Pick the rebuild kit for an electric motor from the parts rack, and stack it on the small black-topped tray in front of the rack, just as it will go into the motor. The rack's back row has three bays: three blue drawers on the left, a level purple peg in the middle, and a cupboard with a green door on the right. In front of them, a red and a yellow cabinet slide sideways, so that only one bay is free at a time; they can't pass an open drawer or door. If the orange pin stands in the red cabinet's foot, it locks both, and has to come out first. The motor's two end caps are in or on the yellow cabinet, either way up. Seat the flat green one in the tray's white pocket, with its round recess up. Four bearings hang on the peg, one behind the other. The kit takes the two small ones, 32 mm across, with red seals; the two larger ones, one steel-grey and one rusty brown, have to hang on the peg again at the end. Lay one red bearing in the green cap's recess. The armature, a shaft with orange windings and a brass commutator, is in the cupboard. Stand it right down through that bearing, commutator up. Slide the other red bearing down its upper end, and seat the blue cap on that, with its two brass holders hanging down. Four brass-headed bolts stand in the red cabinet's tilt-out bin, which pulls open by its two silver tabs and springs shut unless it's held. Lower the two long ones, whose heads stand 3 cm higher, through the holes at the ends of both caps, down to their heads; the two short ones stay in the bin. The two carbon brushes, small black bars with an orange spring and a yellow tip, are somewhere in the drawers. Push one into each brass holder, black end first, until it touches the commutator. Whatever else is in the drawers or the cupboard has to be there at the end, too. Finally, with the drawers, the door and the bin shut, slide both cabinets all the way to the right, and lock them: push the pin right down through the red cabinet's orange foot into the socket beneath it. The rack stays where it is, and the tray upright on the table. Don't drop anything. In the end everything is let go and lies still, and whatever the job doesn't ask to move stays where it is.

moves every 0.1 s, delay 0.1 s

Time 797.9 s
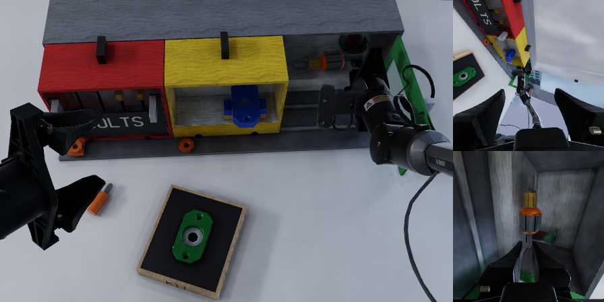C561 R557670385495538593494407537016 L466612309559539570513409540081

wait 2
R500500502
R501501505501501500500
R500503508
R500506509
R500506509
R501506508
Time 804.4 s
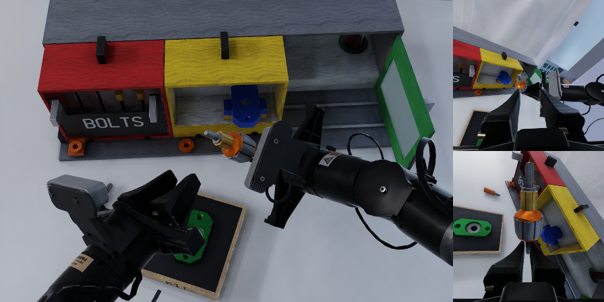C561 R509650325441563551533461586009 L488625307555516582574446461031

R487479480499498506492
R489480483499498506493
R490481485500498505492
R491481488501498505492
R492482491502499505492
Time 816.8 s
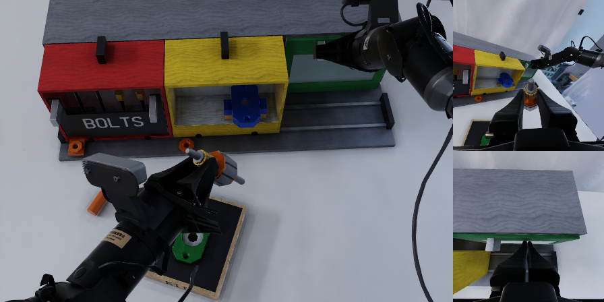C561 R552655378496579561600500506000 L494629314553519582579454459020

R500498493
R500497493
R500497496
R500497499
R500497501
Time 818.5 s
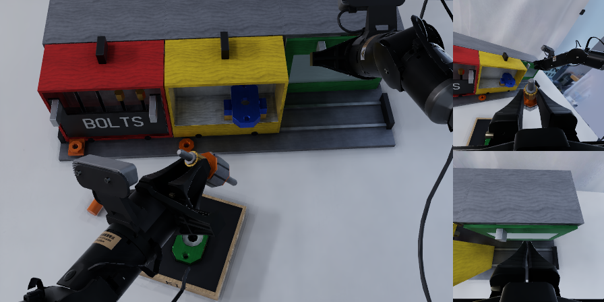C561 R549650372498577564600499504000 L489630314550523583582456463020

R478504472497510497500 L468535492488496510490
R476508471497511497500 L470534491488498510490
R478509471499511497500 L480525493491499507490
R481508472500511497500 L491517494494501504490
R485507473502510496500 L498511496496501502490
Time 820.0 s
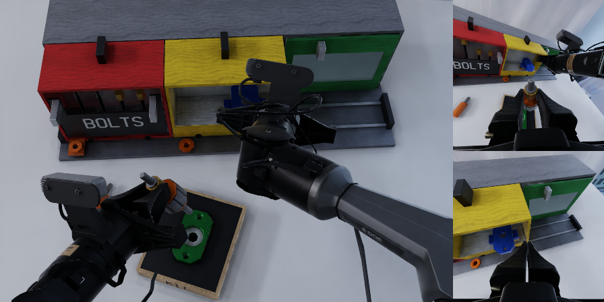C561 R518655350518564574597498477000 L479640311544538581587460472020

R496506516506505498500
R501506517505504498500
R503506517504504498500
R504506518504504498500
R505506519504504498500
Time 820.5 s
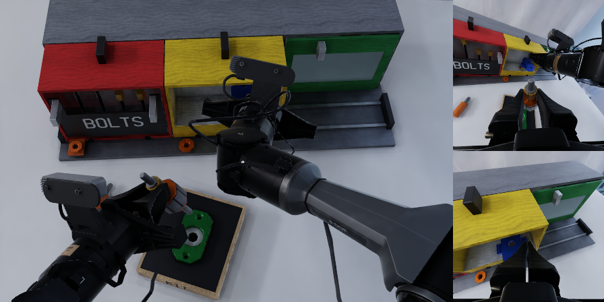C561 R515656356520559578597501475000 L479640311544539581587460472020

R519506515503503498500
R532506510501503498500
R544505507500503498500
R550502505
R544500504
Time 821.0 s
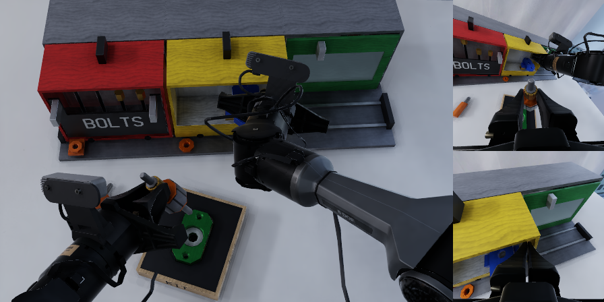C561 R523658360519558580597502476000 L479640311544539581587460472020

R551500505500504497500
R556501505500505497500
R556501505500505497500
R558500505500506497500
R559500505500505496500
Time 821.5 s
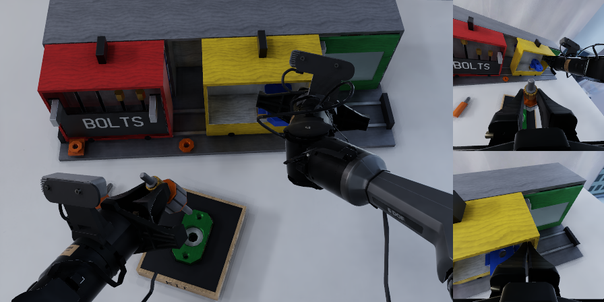C561 R538658361518558579597502476000 L479640311544539581587460472020

R556500504500505496500
R557500504501505497500
R558500504501505497500
R555500503500505497500
R556500503500505497500
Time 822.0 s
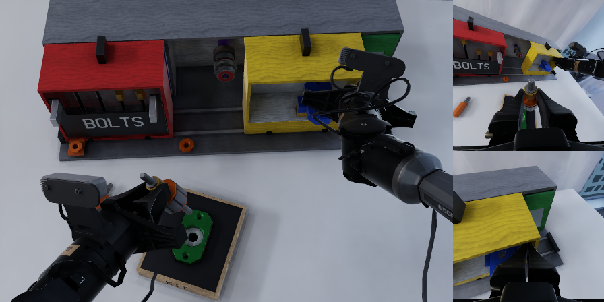C561 R555658362518558580597502476000 L479640311544539581587460472020

R554500502500505497500
R551500502500505497500
R542500501500505497500
R530500500500505497500
R521500500500504497500
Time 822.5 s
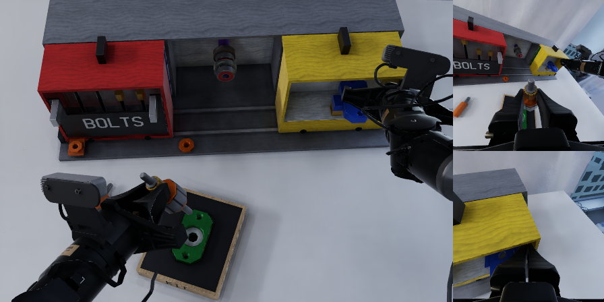C561 R568658363519558579597502476000 L479640311544539581587460472020

R510498497500504497500
R504497495500505498500
R501497494500505498500
R503498495500505498500
R501498496500503498500
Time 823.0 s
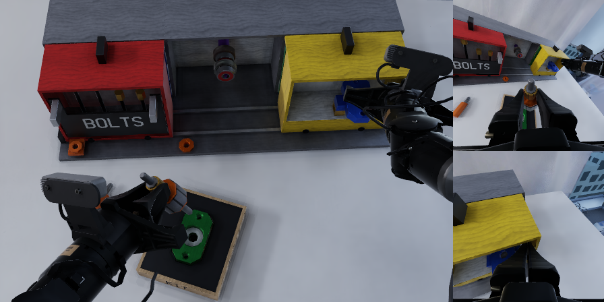C561 R567657362520557579596502474000 L479640311544539581587460472020

R500498496500503498500
R500498496500503497500
R499498496500503497500
R499498496500503498500
R501497496500503498500
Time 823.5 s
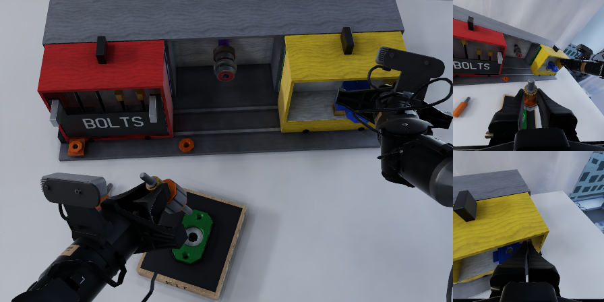C561 R564657361521557579597501474000 L479640311544539581587460472020

R503498497500503498500
R506498498500503498500
R507499499500503498500
R507499499500503498500
R507499499500503498500
R507499499500504498500
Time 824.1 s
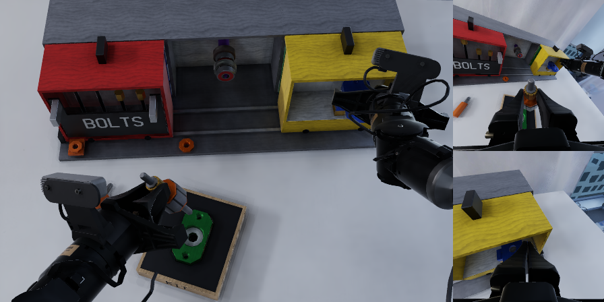C561 R563657360521557579596501474000 L479640311544539581587460472020

R506499500500503498500
R504500500
hold
hold
hold
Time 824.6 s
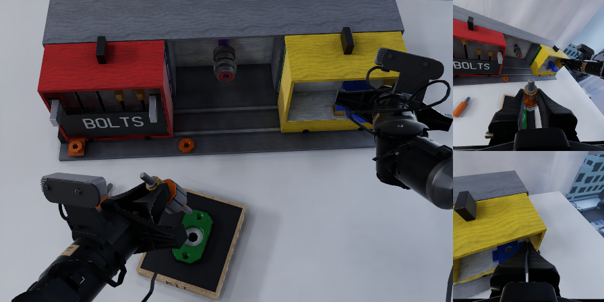C561 R565656360524557579596500471000 L479640311544539581587460472020

R492497491
R485494481499499500500
R473500481499497499514
R466508485499496499510
R464514490500496499505
R463511491500497499513
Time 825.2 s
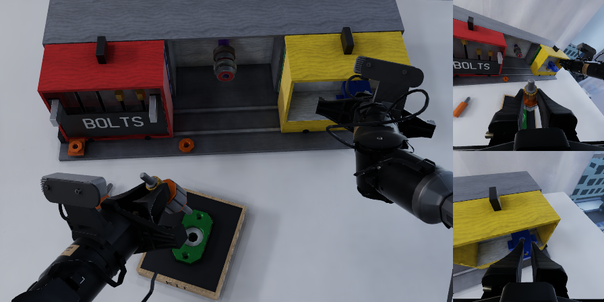C561 R553656355521556580597499475011 L479640311544539581587460472020

R461505492501496498514
R461499493502496498507
R460497492502496500510
R460498490501496500509
R471500491
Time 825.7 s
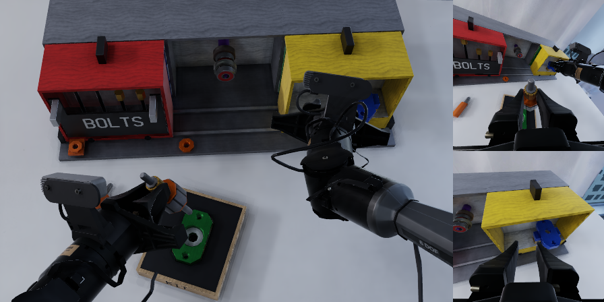C561 R536655352516553583598498483032 L479640311544539581587460472020

R470503494500497500508
R466505496500497500508
R472506497
R469507500501496500508
R465508503501496500508
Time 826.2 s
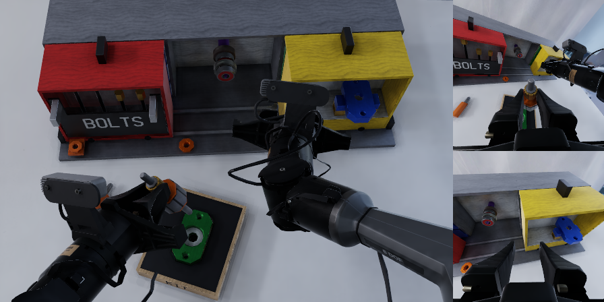C561 R522655350511553584599498488043 L479640311544539581587460472020

R472507504501497500500
R470508509501496500500
R467509513501495500500
R473508512501495499500
R473509518501494499500
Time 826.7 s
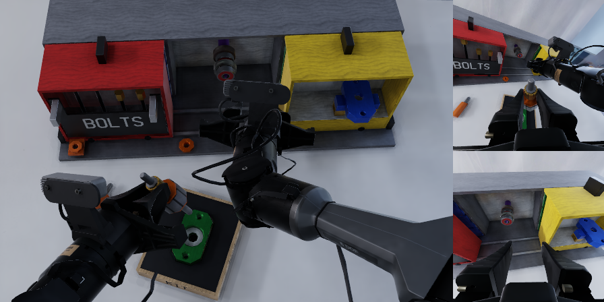C561 R510658354507551586600500492047 L479640311544539581587460472020

R474510522501493499500
R475510521501492500500
R484509522501493500500
R491507522501494500500
R494506521500495499500
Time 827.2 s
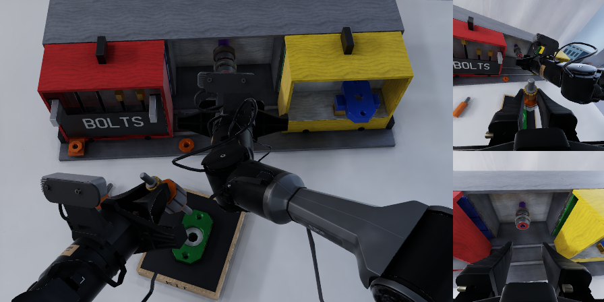C561 R502661361500550587600500499047 L479640311544539581587460472020

R494506519500496499500
R495505515500496499500
R496506512500496500500
R497506511500496500500
R497505511500497500500
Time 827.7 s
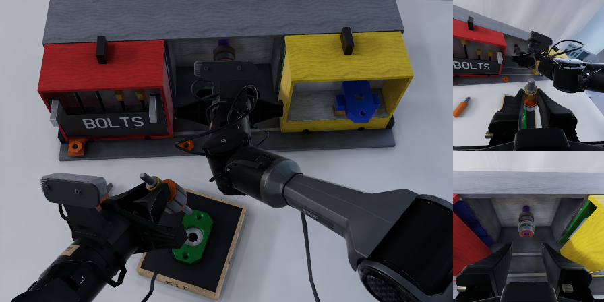C561 R500662367497549587600500503047 L479640311544539581587460472020

R497504511
R497504511500497500500
R498504508
R499504505
R500503503
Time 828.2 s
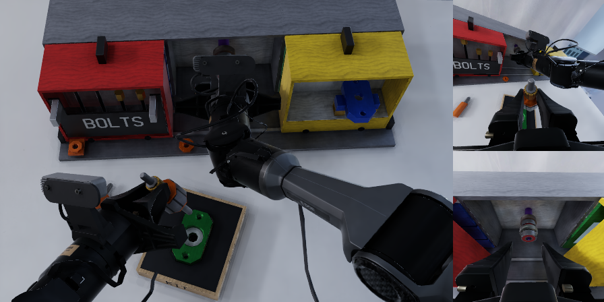C561 R499663370496549587600500505047 L479640311544539581587460472020

R500502502
R500502502
R500502501
hold
hold
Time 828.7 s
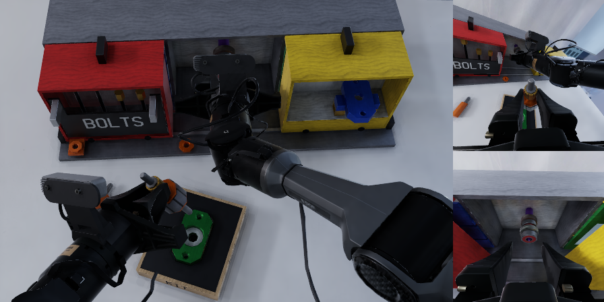C561 R499664370495549587600500506047 L479640311544539581587460472020

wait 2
R500502504
R500504507
R500505509
R500503507
R500503506500500499500
R499502506
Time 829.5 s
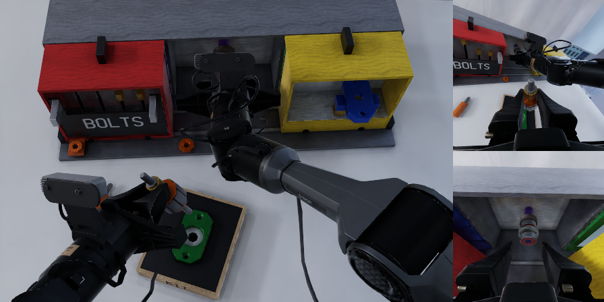C561 R499666373495549587600499506047 L479640311544539581587460472020

R499503507
R500504508
R500503505500501501494
R500501502500501501494
R499500500500501501488
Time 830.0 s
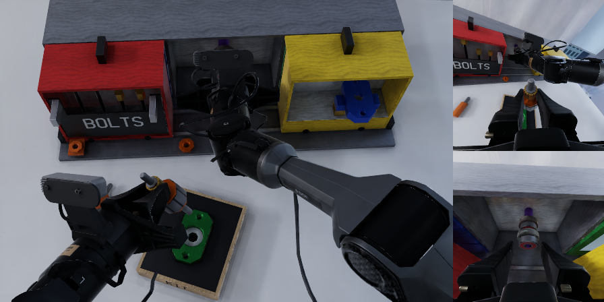C561 R499667375495549587600498506042 L479640311544539581587460472020

R499499500500501501488
R499499500500501501488
R500499500500501501488
R500499500500500501494
R500499500500500501494
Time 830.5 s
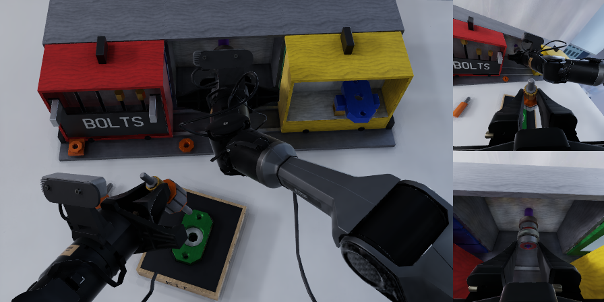C561 R499667376495549587600498506032 L479640311544539581587460472020

R500500499500500500494
R500500500500500500504
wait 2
R500499494 L485502505501495501490
R500499489 L471504510502489502490
R501498487 L464505512503487503490
R501499484 L458504512503485503490
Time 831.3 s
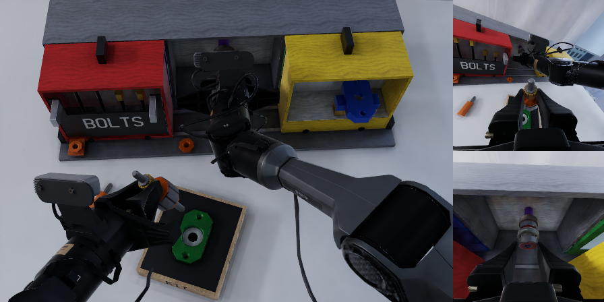C561 R499667374495550587600499506032 L473641313536539585590462479020

R501499481 L455503511503484503490
R502499482 L458502509503485503490
R504499481496506503500 L472501506503490502490
R506498479492512507500 L485500502502495501490
R509501476489516509500 L494499500
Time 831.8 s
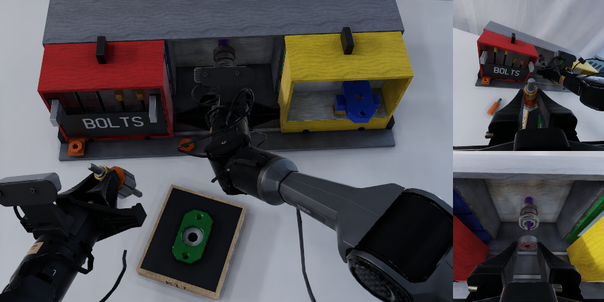C561 R500669366497554584600503501032 L460643316521537590594466492020

R509503474487517509500 L496498500
R507503474486515510500 L497499500
R505504473485514511500 L497499500
R504504474484513512500 L497499500
R504505474484513512500 L498499500
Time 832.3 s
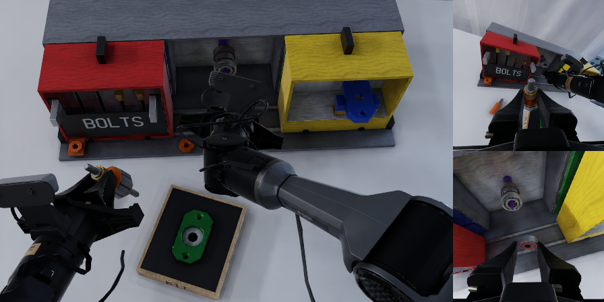C561 R503673356506570571596515477032 L459643316521537591594466493020

R504506475484512512500
R504506477484513512500
R504506479484513513500
R504505479484512513500
R502503480484512514500
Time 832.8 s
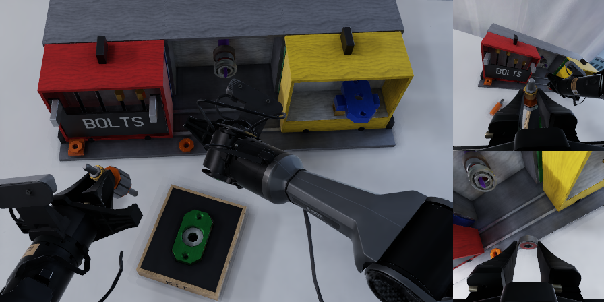C561 R504677346504586552586524455032 L459642316521536591594466493020

R501501480483511514500
R500497478483511514500
R499493477483511514500
R497487476484511514500
R495484475484510515500
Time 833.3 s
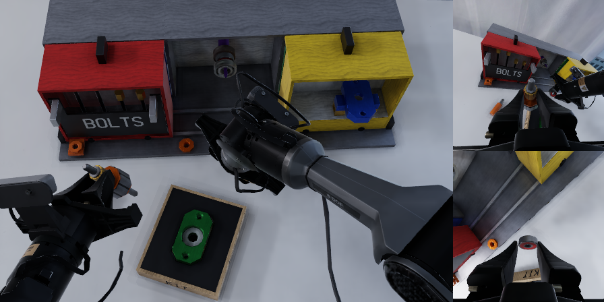C561 R504677337493595530572526435032 L459642316520536591594466493020

R493483474483510515500
R492484473483510515500
R490486471483510515500
R487487470483510515500
R483492467482509515500
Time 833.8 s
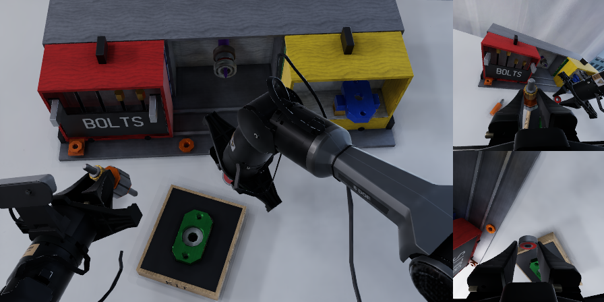C561 R500671327476597511555522420032 L459642316520536591594466493020

R481495465481509514500
R477497463481509514500
R477497464483509514500
R482496473487507510500
R483496476490506509500
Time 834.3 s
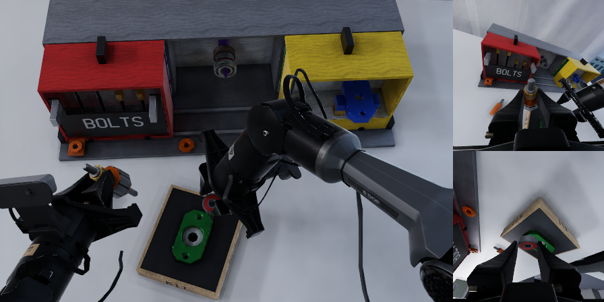C561 R492671314460591492541510410032 L459642316520536591594466493020

R483496480492506508500
R484497481492505508500
R486496484493505507500
R488496486494504506500
R492496491497503504500
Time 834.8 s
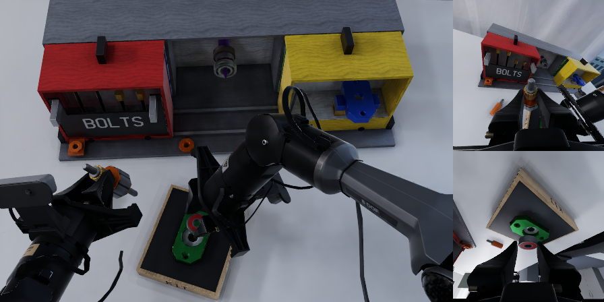C561 R487671308452586485535504406032 L459642316520536591594466493020

R495497494499502503500
R497497496
R497500497
R497503498
R497506498
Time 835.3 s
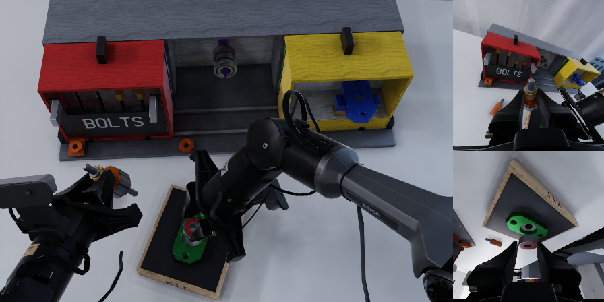C561 R486671307450585486533503406032 L459642316520536591594466493020

R498508497
R498508497
R498507497
R498505497
R498504497
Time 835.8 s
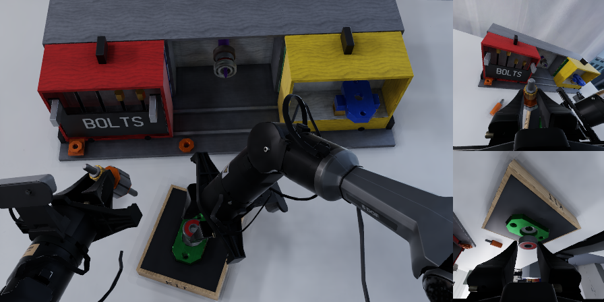C561 R486672307449585486533504406032 L459642316520536591594466493020

R498503497
R498503497
R498503498
R499502499
hold
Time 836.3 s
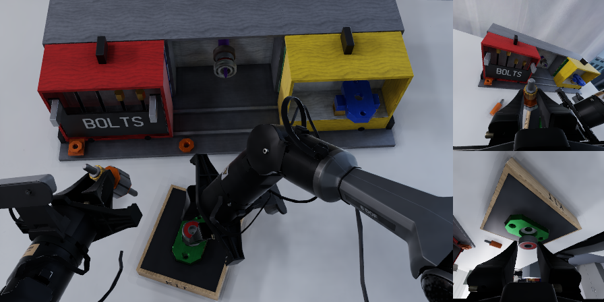C561 R486673306449585486533504406032 L459642316520536591594466493020

hold
hold
R500503500499500498500
R500506500498500497500
R500508501498500496500
R500505502499500497500
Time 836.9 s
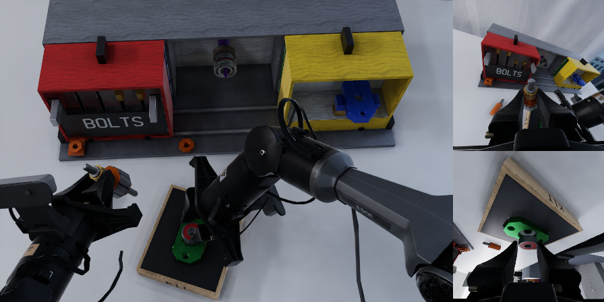C561 R485675307450586485533502405032 L459642316520536591594466493020

R500503501
R500503500
R500503500
R500504501
R500502501
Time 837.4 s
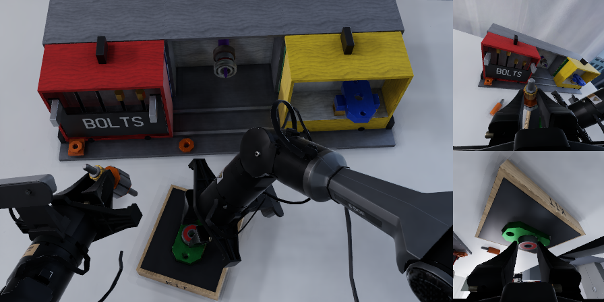C561 R485677307452586484533501405032 L459642316520536591594466493020

hold
hold
hold
R501501500500499500517
R501501500500499500517
R500500500500500500510
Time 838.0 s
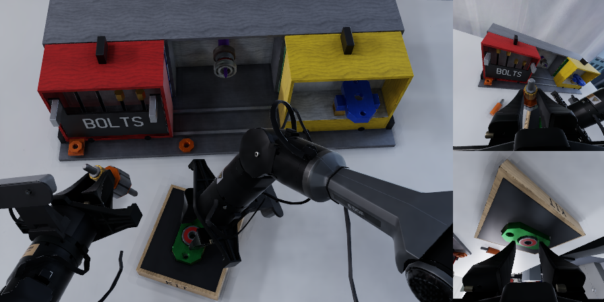C561 R485677306452586484533501406047 L459642316520536591594466493020

R500500500
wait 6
R507490502 L515504498498505506490
R514479505 L530507497497510511490
R513480505 L527506497498509510490
R521476507499502504500 L526507497498508510490
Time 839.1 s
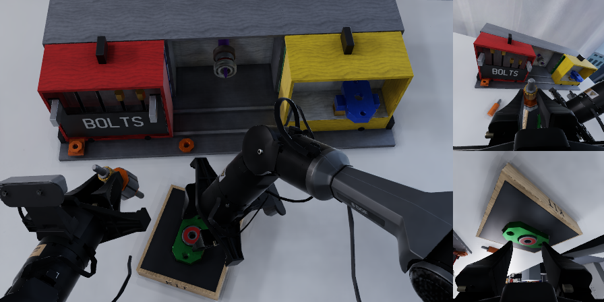C561 R487674307452586484533501406047 L465643315525538589595472486020

R528473508498504509500 L526509495498508511490
R533472508497504512500 L529508495498509512490
R535471506498505514500 L531509493498510512490
R534471504499505515500 L531510491498510512490
R531472503500505514500 L529510490498510512490
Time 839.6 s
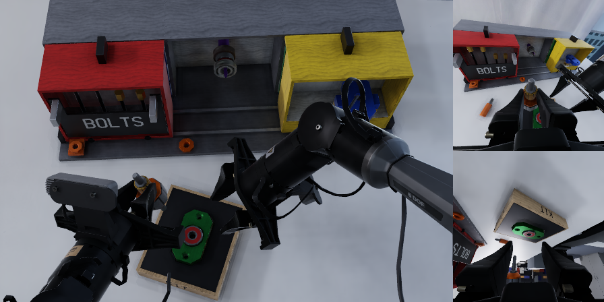C561 R500665311439578486525502403047 L476646313529544585596486474020

R519480502500503510500 L527509489498509511490
R509488499500501506500 L524509490499508510490
R503493498 L520508491499507509490
R502494497 L517507492499506508490
R502495498 L514506493499505507490
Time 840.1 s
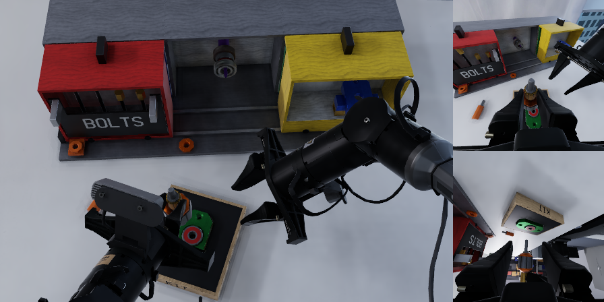C561 R504661312433573488521504402047 L484649309533549581593498463020

R502495498 L511505495499503505490
R501496498 L507507497499502503490
R501497499 L505509499
L504511499
L504513499
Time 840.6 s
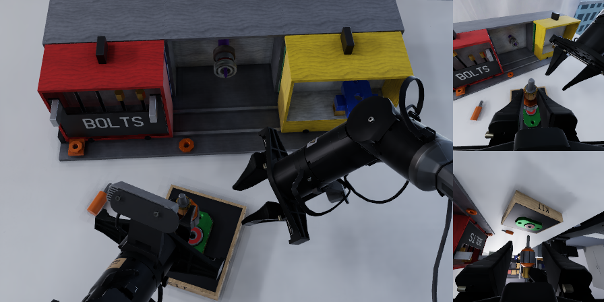C561 R505660311432572488522504402047 L486650308533550580592501461020

L503513499
L502510498
L502507498
L502506498
L502506498
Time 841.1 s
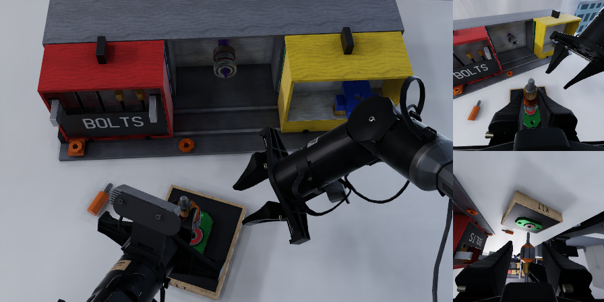C561 R505660311432572488522504402047 L486652308533550580592501461020

L502506498
L502504499
L501502499
hold
hold
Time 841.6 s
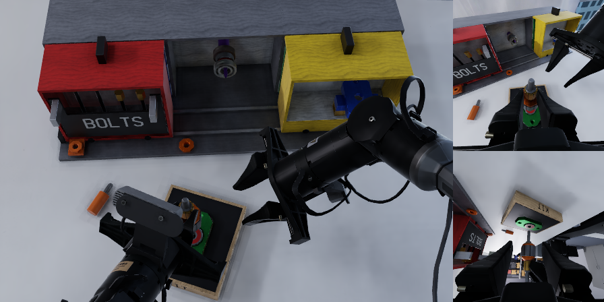C561 R505660311432572488522504402047 L487653308533551580592502461020

hold
L501503500
L501505500499500499490
L501507500
L501507500
L501504500
hold
L499505501
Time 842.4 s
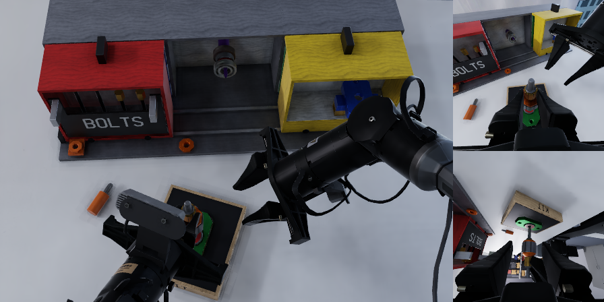C561 R505660311432572488522504402047 L487655308533551579592501460020

L499508501
L499511501
L499512501
L499513501
L499512501
